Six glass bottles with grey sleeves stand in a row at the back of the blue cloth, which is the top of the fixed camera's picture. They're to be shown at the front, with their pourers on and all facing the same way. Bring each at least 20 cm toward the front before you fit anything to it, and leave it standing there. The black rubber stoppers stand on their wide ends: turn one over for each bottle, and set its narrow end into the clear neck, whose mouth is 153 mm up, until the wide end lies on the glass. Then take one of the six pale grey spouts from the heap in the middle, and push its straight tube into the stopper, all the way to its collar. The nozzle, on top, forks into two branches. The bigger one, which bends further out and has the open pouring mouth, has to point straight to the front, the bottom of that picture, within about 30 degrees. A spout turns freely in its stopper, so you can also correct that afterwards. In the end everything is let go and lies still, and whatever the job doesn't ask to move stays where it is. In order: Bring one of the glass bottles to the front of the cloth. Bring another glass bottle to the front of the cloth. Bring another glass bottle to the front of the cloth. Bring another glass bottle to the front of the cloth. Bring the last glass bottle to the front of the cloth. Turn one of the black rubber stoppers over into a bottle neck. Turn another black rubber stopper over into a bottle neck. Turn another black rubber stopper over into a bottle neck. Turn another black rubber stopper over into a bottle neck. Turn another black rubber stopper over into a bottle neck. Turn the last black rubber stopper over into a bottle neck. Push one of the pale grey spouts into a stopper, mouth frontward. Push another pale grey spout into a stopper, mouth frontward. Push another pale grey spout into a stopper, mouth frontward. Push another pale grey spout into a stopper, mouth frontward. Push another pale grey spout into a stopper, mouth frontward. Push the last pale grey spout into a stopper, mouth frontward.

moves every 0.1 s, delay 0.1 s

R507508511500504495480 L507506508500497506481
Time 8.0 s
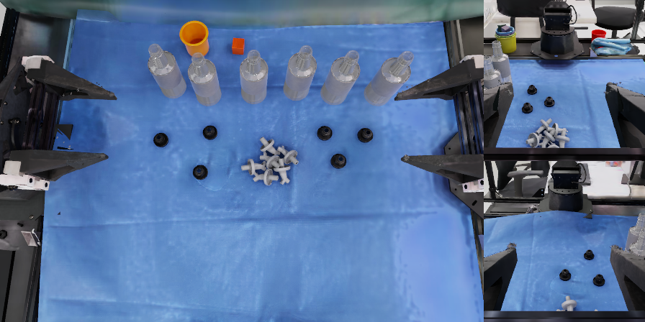C576 R543594285400504500500498600070 L459591285600505498498500400069

R515516522499509491480 L514512516500494511481
R516518526499511490488 L516511519500493512489
R517520530498512488500 L519511521500492513500
R519522530498513487500 L521511523499492515500
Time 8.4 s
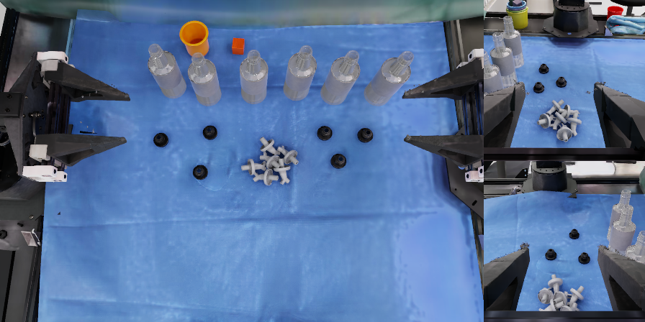C576 R548599292402516509509498600050 L464597290598520506506500400051

R516518525498511489500 L518508519500494512500
R516518525497512488500 L518509521499493513500
R518518527496513487500 L521511524499493515500
R514512522497511490500 L517507519499494511500
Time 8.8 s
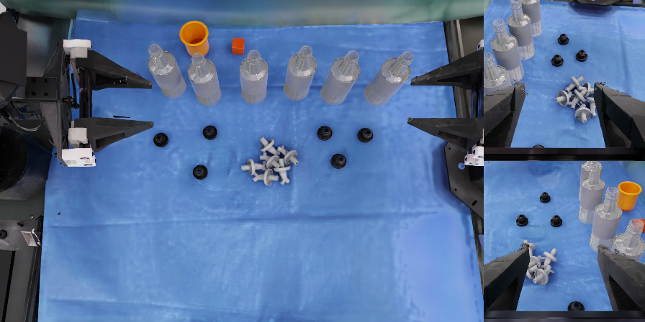C576 R554608300408532521522498598050 L470604298591538514515500401051

R513510522496511490500 L518508520498494511500
R513509522496511489500 L522510523498494513500
R511505521496510491500 L519508521498495511500
R511506520496510490500 L519508523498495511500
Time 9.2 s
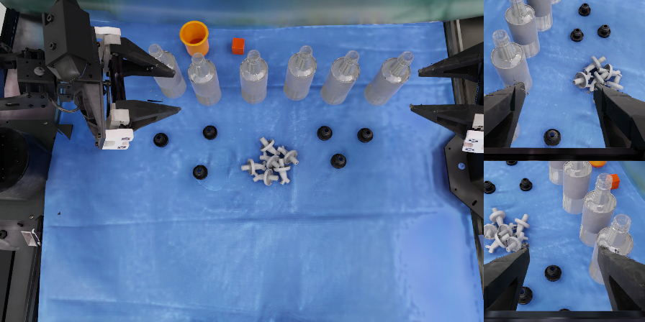C576 R559613307416546530533498594050 L476610306582553519522500402051

R511507520495510489500 L522509524497495513500
R509506518495509491500 L520508522498495511500
R509505519495510491500 L520508523498495511500
R510505518494510490500 L523509524497495512500
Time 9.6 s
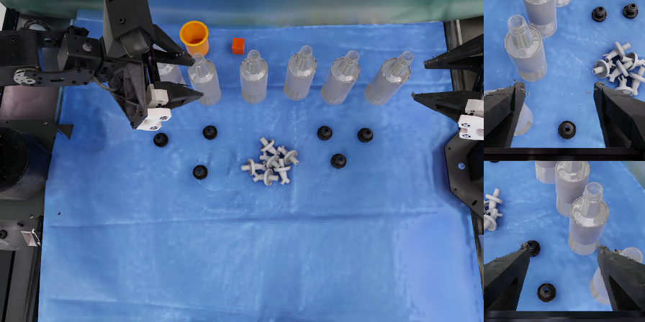C576 R562618313426558535542499591050 L482616313571567521528500404051

R509504517494509490500 L522510525496495511500
R509504517493509490500 L522509525496496510500
R508503516494508491500 L521507524497496509500
R507502514495507493500 L519505522498497508500
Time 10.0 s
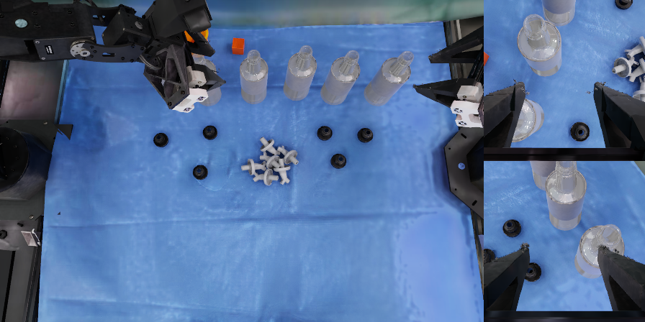C576 R566622318440571537551499586050 L490623322557580520534500406051

R505501512496506494500 L517502518498498506500
R502498509498504497500 L512497512499498503500
R503499510497505496500 L510495510500499501500
R505500512496506495500 L509494509500499501500
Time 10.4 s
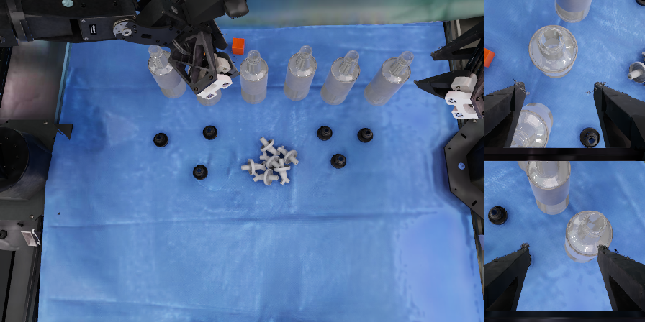C576 R568624320446576536554499584050 L493626326551584519536500407051

R505499513496506494500 L508495510499499501500
R504499511496506495500 L508494509
R503498510497505496500 L508492508500499500500
R503498510497505496500 L506491506
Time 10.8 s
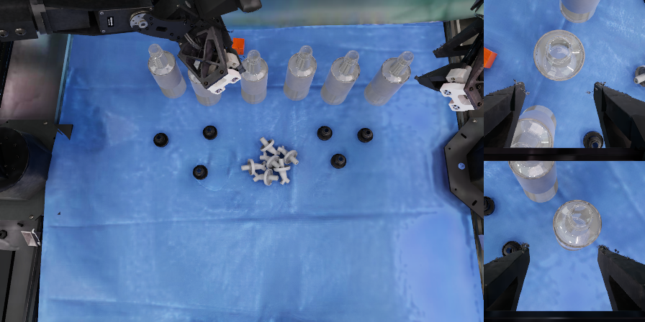C576 R570626323455583534559499581050 L495629328547586518537499407051

R504498511496505496500 L505489503
R503498509497505497500 L503488503501500497500
R502496508499504499500 L503488502501500497500
R499494505 L503488503502500497500
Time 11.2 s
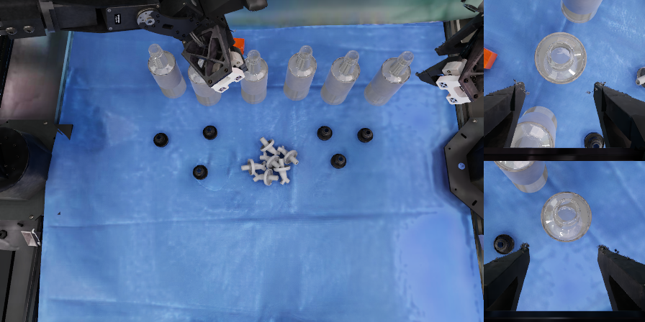C576 R571627324460586532561499579050 L495629329547587518537499407051

R499494505 L503488502502500497500
R498493505 L502489501
R499494504 L502489501
R499496503 L501492500
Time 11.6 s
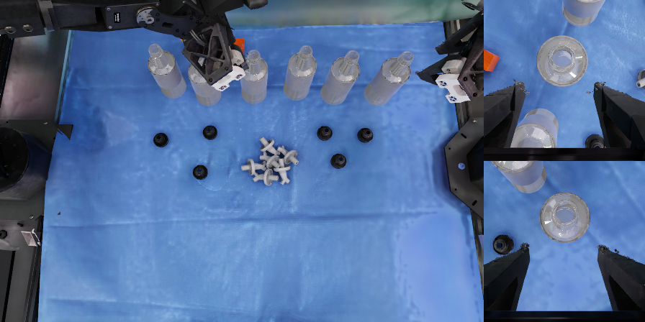C576 R571626325460586533562499579050 L496627329548586519537500407051

R500497502 L501495500
R500498502 L500497500
hold
hold
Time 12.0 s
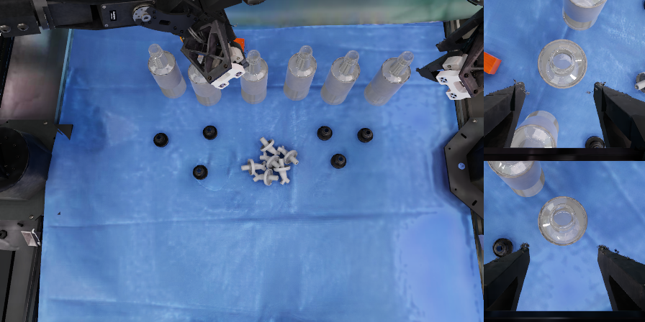C576 R571626325460585533563499578050 L496626329549585520537500407051

hold
hold
R492512506 L509512502
R485524510 L517524504
R485529511 L519532504
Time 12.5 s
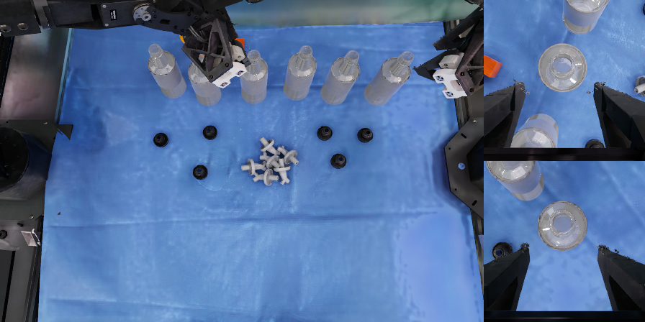C576 R568628328459585534563499578050 L498627330550584520538500407051

R489528507 L515530503
R493524505 L512526501
R497518502 L508518499
R500511499 L504513499
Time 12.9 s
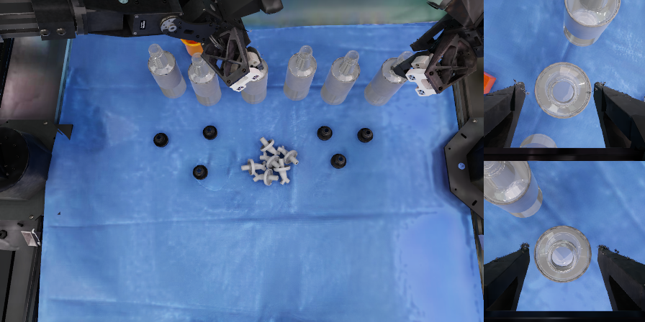C576 R564635331459585534563499578050 L502634332550584520538500408051

R502508497499499499460 L502509498499501502460
R503506497499500499460 L501508498499501502460
R504505496499500499463 L500508498499501502463
R504505496499499499480 L499508498499501502480
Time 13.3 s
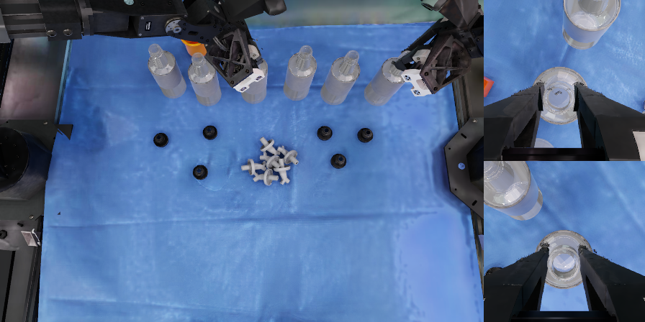C576 R564635331459585534563500578021 L503634332550584520538500407021

R504505496499499499480 L499508498499501502480
R504505497499500499480 L499507498499500502480
R503504498 L498508498
R502504498 L498507498
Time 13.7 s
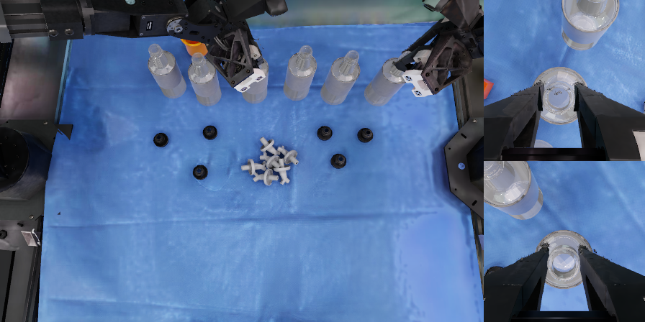C576 R564635331459585534563500578021 L503634332550584520537500407021

R502503499 L498507498
R502503499 L498507498
R502500498 L497503497
R501498498 L498499497
R500484495500499499490 L497484492499501501490
R499471492 L497469489
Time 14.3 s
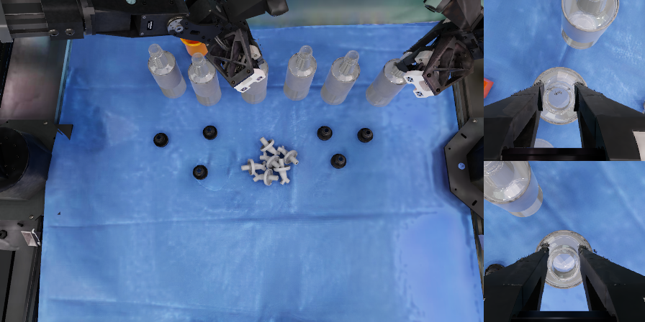C576 R565635330461586533563500578021 L503634332548585519537500407021

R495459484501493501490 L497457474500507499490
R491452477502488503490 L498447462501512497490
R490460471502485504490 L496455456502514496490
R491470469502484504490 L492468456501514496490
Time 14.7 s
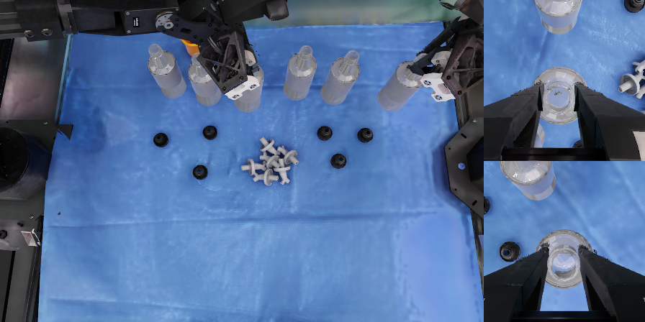C576 R566625322459587528555500583011 L501624320548587513527499404021

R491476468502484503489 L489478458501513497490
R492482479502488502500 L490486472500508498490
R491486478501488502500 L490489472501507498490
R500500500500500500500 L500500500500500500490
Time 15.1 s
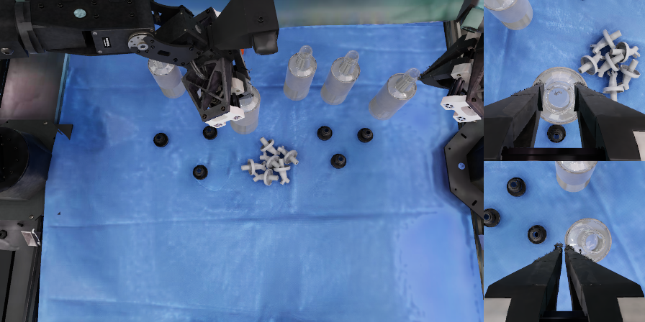C576 R565621313455587522543500590000 L499621309550586507516499401021

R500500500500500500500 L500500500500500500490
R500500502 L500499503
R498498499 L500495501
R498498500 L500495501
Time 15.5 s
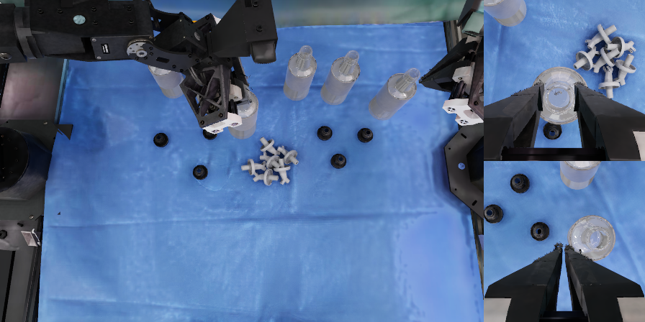C576 R565622313455587521543500590000 L499622308550587507515499401021

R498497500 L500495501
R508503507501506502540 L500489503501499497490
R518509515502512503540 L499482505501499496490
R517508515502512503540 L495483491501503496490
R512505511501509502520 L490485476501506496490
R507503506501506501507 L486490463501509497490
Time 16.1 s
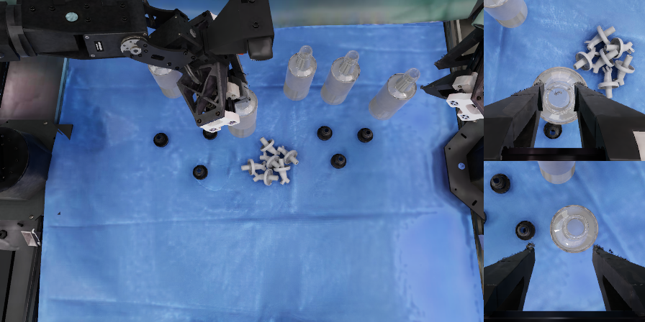C576 R570625317456585527553500585048 L497619306551586506514499401021

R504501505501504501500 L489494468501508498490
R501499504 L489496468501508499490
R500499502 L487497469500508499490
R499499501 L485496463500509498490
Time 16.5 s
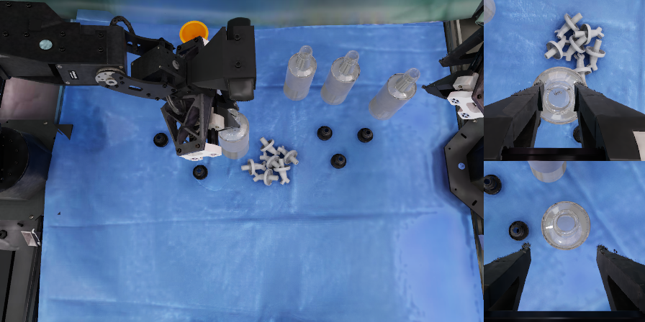C576 R572625318456585529555500583049 L494619295552586502503500400021

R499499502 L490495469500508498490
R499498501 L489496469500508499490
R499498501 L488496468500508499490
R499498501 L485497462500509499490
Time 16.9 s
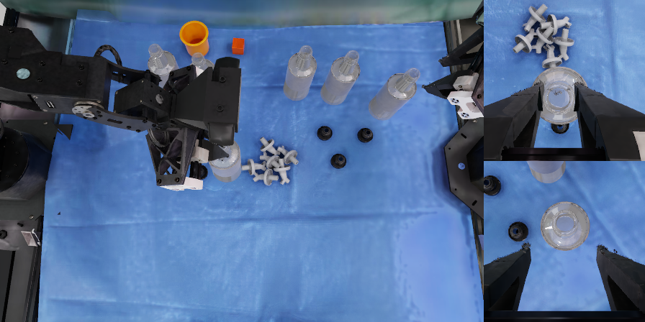C576 R572625318456585530556500583049 L491618283552585496493500400021

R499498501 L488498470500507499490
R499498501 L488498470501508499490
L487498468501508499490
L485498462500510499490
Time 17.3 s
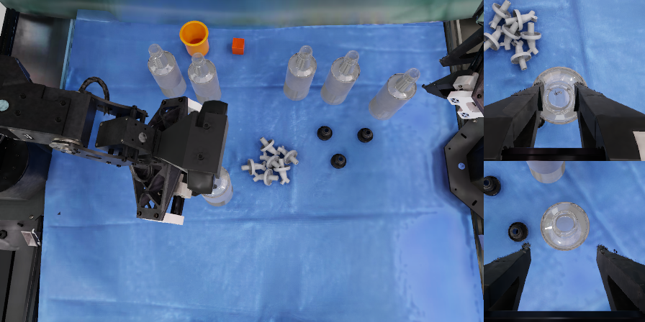C576 R572625318456585530556500583049 L487619272551585492484500401021

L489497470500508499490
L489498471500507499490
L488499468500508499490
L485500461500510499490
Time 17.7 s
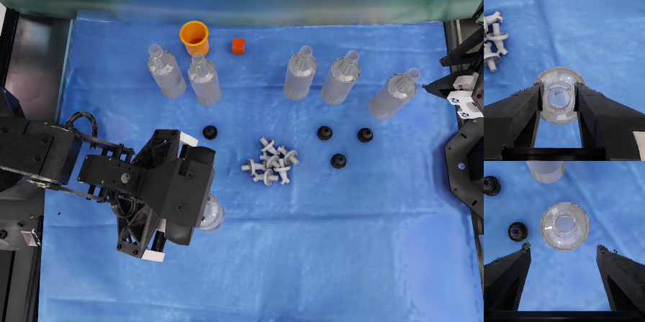C576 R571625318456585530556500583049 L483619260550585486474500403021

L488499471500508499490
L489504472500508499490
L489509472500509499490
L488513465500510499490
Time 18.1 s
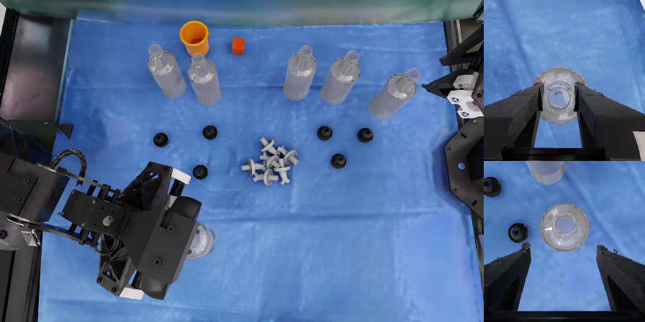C576 R571625318456585530556500583049 L480620249549585481464500407021

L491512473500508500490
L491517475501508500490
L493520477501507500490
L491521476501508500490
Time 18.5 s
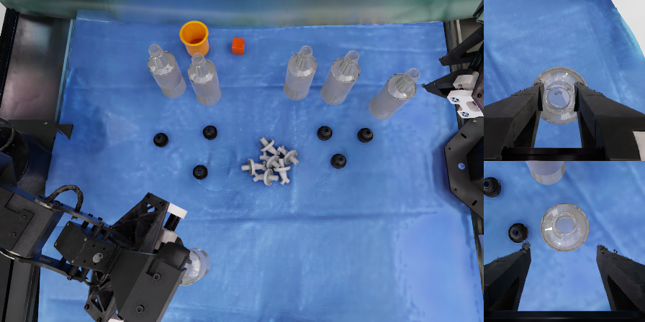C576 R571625318456585530556500583049 L477624240548585476455500411021

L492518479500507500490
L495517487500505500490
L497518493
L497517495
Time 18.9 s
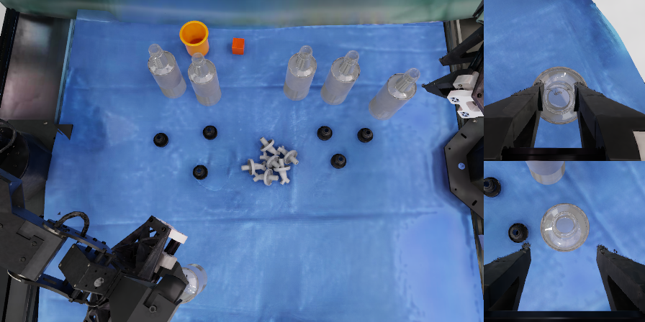C576 R571625318456585530556500583049 L475629234546585473450500413021

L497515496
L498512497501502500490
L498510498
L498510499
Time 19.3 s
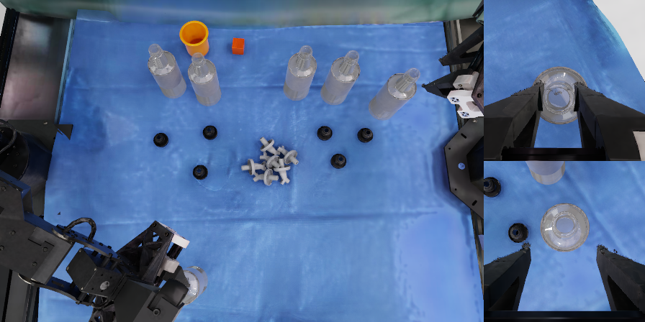C576 R571625318456585530556500583049 L475633233546585473449500414021

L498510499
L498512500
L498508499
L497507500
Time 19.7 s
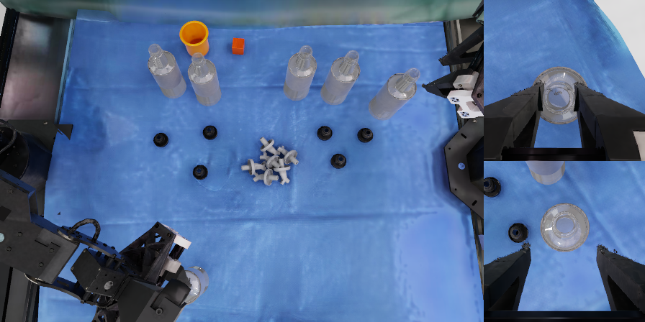C576 R571625318456585530556500583049 L475634233546584473449500414021

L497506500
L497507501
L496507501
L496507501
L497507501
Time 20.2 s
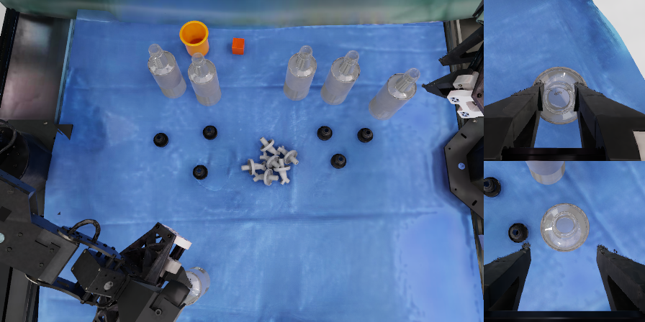C576 R571625318456585530556500583049 L475634232547584472449500414021

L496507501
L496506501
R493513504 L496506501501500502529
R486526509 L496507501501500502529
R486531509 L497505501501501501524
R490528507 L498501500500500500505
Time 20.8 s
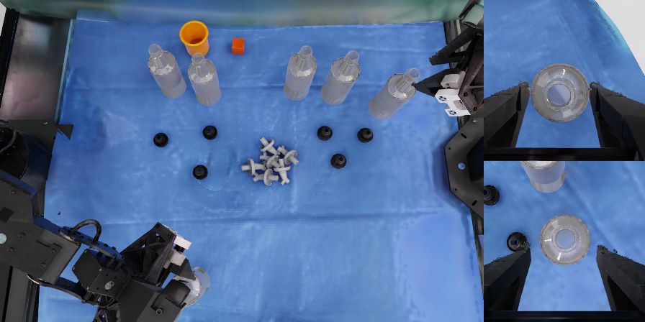C576 R567630321455584530556500583049 L475636233546585473449500414049

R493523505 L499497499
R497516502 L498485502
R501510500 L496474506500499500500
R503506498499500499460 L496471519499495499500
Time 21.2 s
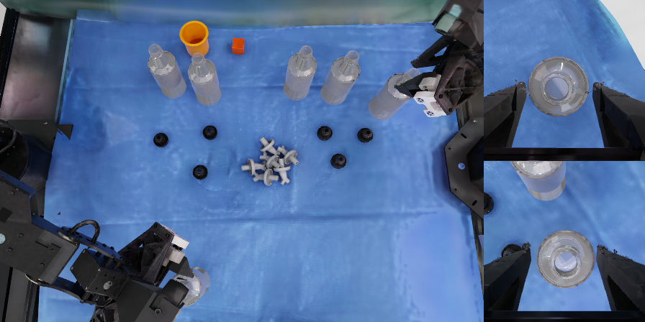C576 R565635322455584530556500583049 L473635234544586474449500414049

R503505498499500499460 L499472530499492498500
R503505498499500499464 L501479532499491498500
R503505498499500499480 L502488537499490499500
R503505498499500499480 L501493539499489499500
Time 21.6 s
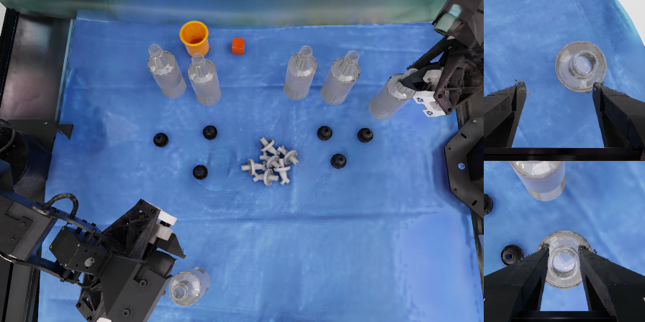C576 R565635323455584530556500583020 L472628243547585477456500410049

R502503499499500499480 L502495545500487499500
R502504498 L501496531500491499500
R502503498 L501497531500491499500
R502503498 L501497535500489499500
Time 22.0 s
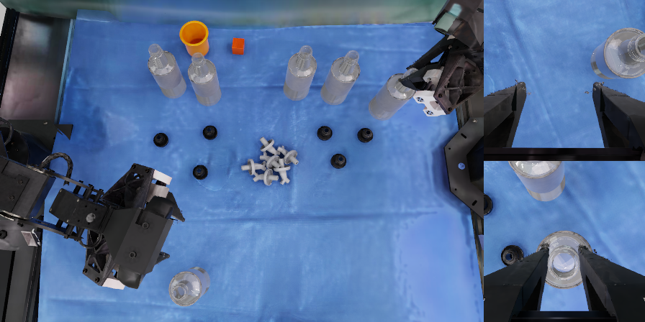C576 R565635323455584530556500583020 L472628254549585483466500406049

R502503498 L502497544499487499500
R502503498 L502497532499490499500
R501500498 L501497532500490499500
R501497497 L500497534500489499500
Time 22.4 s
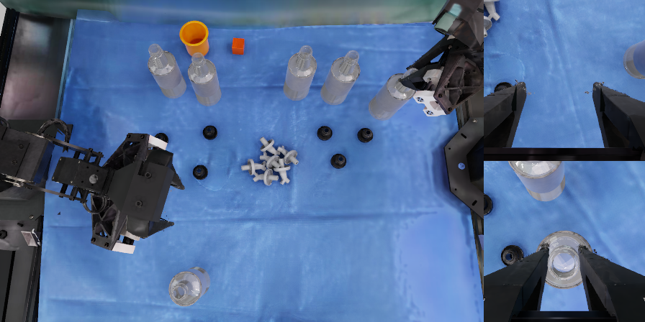C576 R565635323455584530556500583021 L472628268552585489480500402049

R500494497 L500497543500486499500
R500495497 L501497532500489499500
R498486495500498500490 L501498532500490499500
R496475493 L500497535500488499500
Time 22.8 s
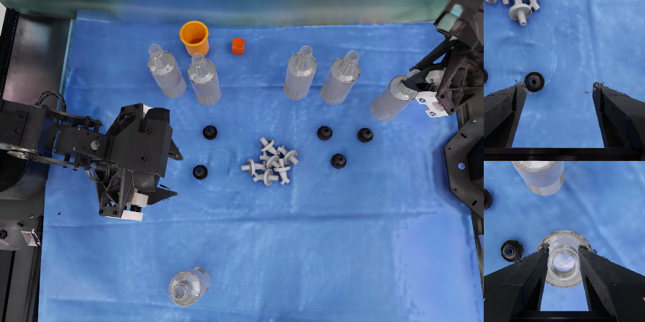C576 R567635321458586529556500583021 L472627278553585495491501400049

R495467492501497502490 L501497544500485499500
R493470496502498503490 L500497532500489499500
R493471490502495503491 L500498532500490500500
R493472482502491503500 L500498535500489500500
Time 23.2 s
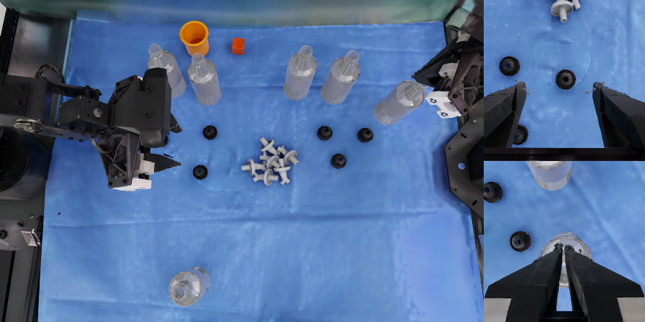C576 R567628319457586527554500584000 L472627289553585503504501400049

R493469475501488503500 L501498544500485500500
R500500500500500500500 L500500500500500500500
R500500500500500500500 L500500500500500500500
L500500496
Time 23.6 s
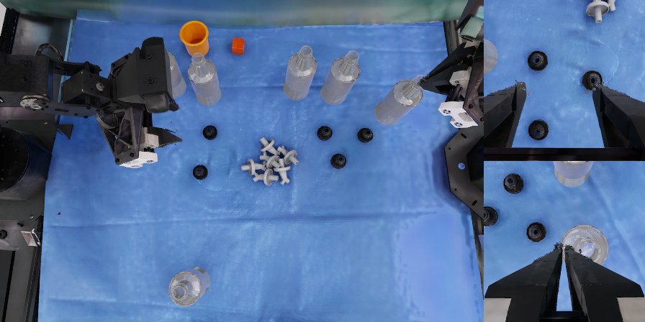C576 R567626315456586525549500587000 L471628295552585506510501401049

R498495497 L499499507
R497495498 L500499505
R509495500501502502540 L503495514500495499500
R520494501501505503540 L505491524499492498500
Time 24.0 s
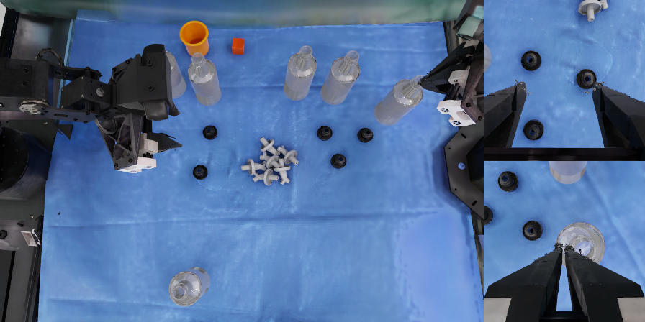C576 R569625314456586525549500587019 L471628297552585507514500401049

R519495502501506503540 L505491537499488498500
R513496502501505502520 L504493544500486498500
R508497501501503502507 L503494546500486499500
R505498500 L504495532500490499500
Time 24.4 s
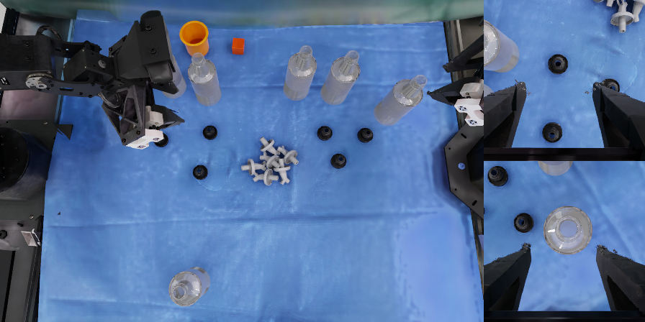C576 R573625315455585528553500585049 L471627309551585514527499404049

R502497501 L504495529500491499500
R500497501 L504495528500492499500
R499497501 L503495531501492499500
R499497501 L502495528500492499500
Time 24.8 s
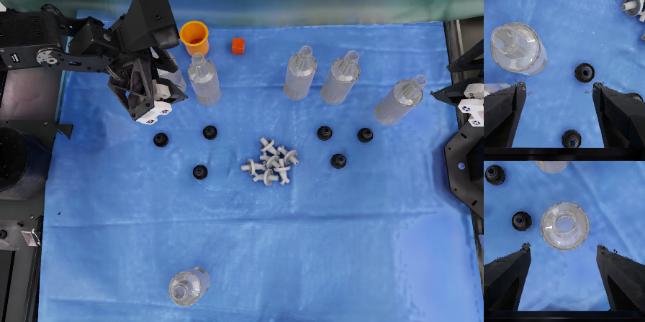C576 R574625315455585529554500584049 L471627318549585518536499407049

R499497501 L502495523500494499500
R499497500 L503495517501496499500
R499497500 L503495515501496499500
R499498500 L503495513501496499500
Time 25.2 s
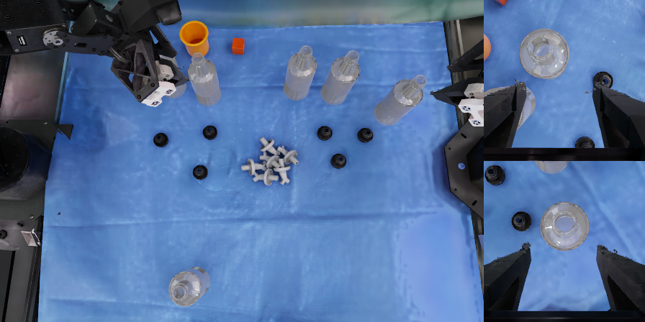C576 R574625315455585529554500584049 L471627323548585521541499409049

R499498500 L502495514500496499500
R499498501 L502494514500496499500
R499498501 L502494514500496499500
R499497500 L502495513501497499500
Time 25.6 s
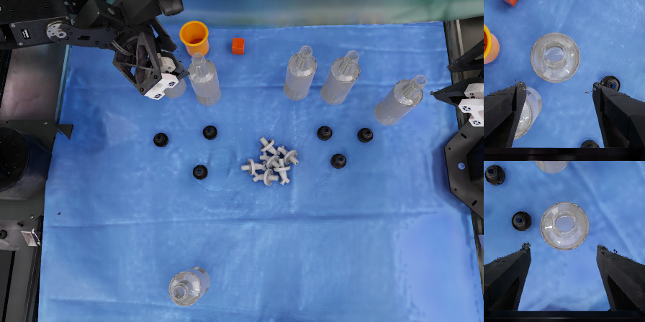C576 R574625315455585529554500584049 L471627327547586522544499410049

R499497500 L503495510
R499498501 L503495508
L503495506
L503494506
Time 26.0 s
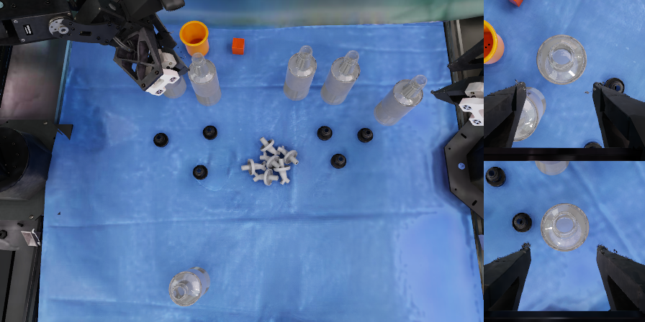C576 R574624315455584529555500584049 L471627328546586523545499411049

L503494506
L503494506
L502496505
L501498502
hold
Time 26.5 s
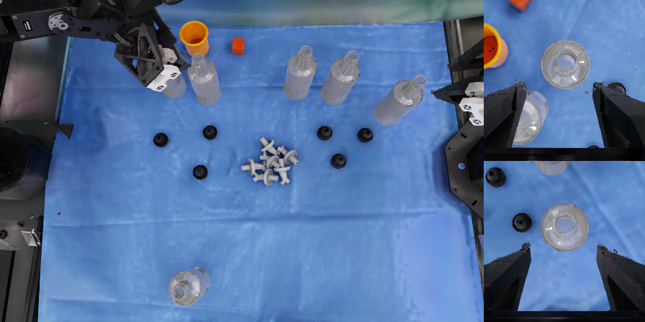C576 R574624315455584529555500584049 L471626329547585524546499411049

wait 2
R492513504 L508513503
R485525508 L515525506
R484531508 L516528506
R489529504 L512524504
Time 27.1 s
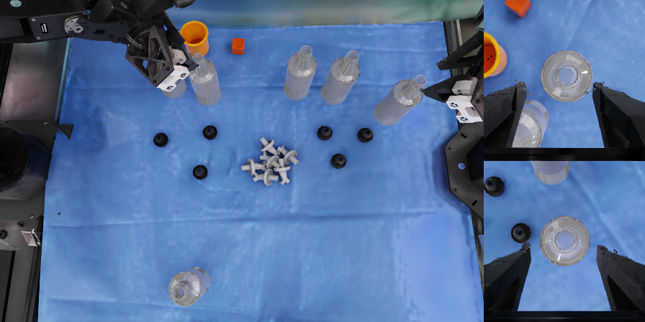C576 R569630318454584530555500584049 L476632332547585524546500411049

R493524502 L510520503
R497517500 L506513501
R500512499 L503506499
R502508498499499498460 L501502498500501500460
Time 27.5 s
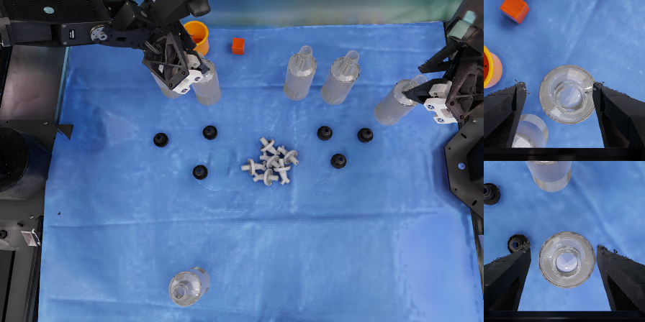C576 R567634319454584530555500584049 L478636333547585524546500411049

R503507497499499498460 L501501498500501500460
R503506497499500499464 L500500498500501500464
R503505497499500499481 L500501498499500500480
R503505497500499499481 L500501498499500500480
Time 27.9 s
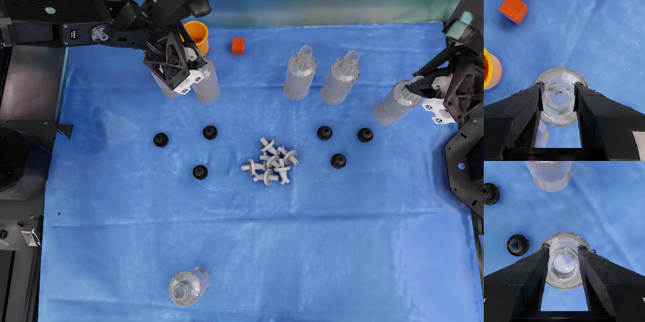C576 R567634319454584529555500584020 L478636333547585524546500411021

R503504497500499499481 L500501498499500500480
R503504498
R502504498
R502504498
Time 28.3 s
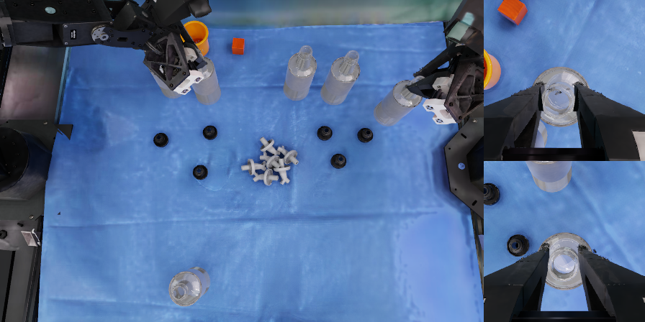C576 R567634319454584530554500584020 L478636332548585524546499411021

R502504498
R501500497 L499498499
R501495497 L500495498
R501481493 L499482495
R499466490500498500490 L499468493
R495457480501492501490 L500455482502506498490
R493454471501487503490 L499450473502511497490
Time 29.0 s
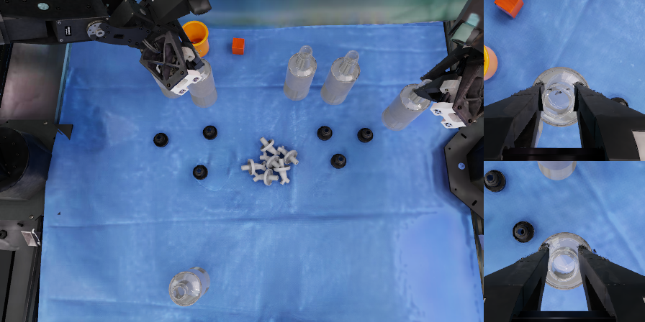C576 R568628315456586526551500586020 L477630329546586521545499411021

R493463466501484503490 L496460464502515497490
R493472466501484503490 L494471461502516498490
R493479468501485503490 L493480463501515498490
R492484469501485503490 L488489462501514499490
